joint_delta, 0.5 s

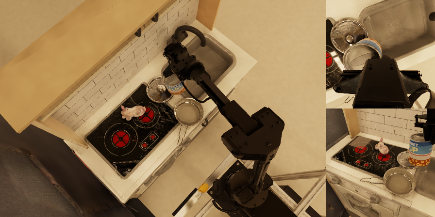R joints -12 21 0 -11 68 9, 357 -105 133, 1 -21 -98, -31 -93 19, 5. Camera 151 157 836, 22 -20 -96, -70 -71 -1

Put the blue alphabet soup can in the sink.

R370498560610364354495
